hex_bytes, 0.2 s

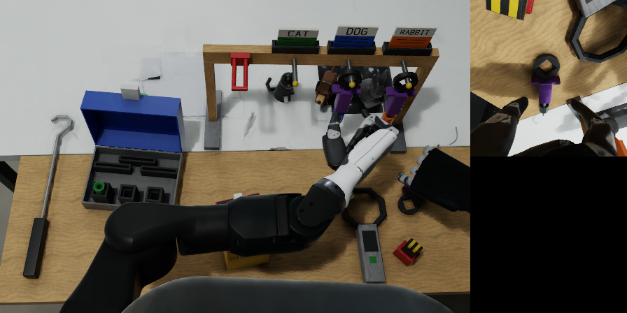R 320 801 341, 16 90 41, -88 -6 48, 49, tips 7 97 160, 5 164 175, 0 109 113, -18 110 112, -34 114 112. L 188 705 430, -16 25 95, 99 3 16, 39, tips 15 88 167, 17 149 174, 13 100 115, 31 105 113, 47 106 109. Camera 872, 0 89 45, 100 0 0

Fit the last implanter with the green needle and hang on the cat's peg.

79A7D08BE85D865827868800800800800800800800800800800800800800800800800800800800800800847800800800800800800800800800800800800800800800
